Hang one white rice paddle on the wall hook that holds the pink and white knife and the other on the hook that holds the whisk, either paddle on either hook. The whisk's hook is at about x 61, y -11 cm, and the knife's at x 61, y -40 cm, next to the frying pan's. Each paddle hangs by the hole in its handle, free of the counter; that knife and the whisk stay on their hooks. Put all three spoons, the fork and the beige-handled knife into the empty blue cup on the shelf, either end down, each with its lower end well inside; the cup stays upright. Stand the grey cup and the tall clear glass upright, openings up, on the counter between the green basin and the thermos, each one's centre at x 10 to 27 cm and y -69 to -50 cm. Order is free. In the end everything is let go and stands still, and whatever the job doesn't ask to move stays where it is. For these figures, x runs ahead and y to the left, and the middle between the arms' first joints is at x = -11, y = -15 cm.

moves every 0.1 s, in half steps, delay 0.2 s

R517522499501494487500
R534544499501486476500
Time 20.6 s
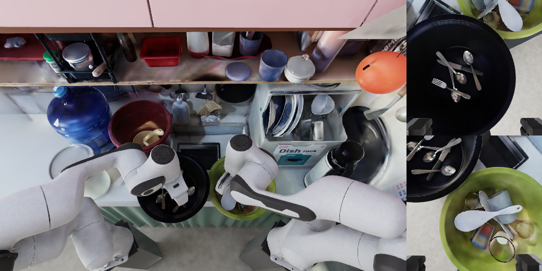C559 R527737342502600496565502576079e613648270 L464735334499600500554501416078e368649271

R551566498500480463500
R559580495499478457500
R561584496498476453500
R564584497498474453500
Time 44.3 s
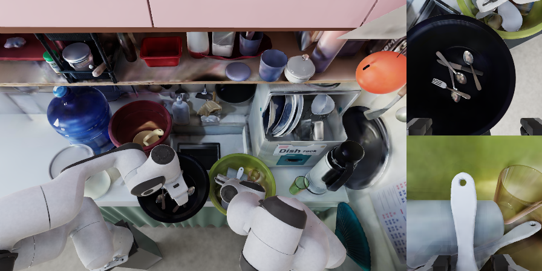C559 R540794358524586545589499455035e538660275 L464735334499600500554501416078e368649271

R489500505
R491500504
R494500502
hold
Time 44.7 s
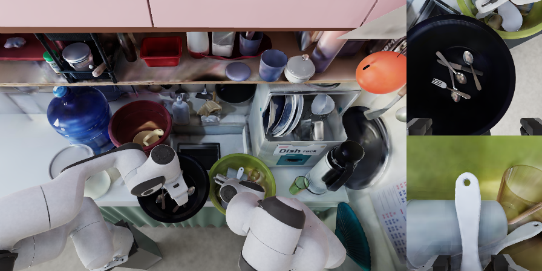C559 R538794358523586545589499455035e538661275 L464735334499600500554501416078e368649271

hold
hold
hold
R502500499500500500494
R502500499500500500494
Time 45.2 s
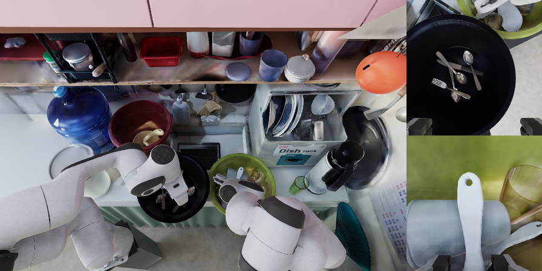C559 R538794359523586545589500455035e538661275 L464735334499600500554501416078e368649271

R502500499500500500489
R502500499500500500489
R500500500500500500489
R500500500500500500494
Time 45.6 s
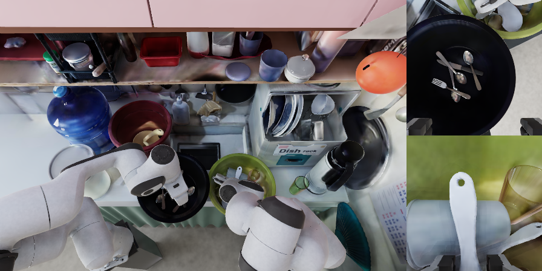C559 R538794359523586545589500455027e538661275 L464735334499600500554501416078e368649271

R500500500500500500494
R500486500500500500494
R501470502500500500504
R501448513504498498500
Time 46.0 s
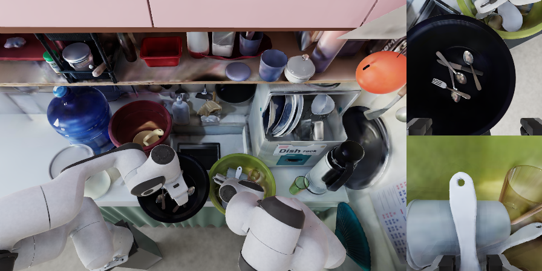C559 R538794359523586545589500455027e539661275 L464735334499600500554501416078e368649271

R502432514505496496500
R503420523508492494500
R504412531512488493500
R509404542516484491500
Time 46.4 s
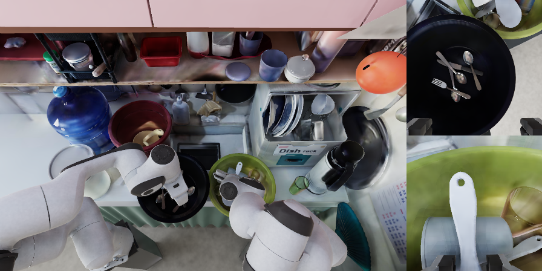C559 R537785364523583550590502457027e542659270 L464735334499600500554501416078e368649271

R514396553522482486500
R519384561530480483500
R520374568535478481500
R520364572541474478500
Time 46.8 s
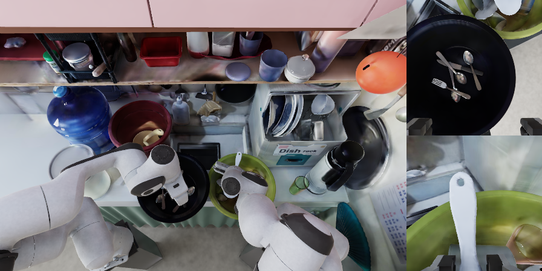C559 R537770372519578560594504465027e547659262 L464735334499600500554501416078e368649271

R519358575545470479500
R515396550534478483500
R514438527521488489500
R512474508509494492500
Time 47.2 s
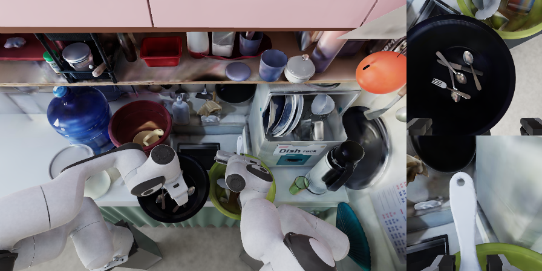C559 R538751383516563576597502478027e546664254 L464735334499600500554501416078e368649271

R511492500502498495500
R512500497
R512502497
R512502497
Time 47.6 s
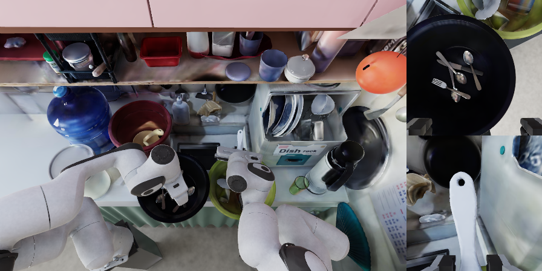C559 R539748385517559579598500479027e544667250 L464735334499600500554501416078e368649271

R507502497
R503502497
R498502496
R497502497
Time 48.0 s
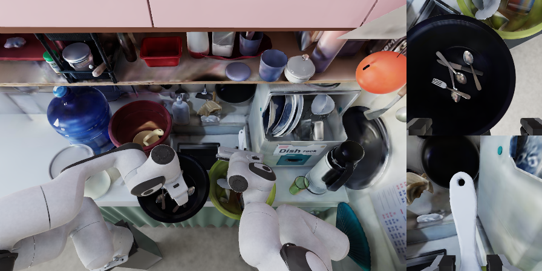C559 R540748385518559579598499479027e544667250 L464735334499600500554501416078e368649271

R497502497
R497502497
R497502497
R497502497
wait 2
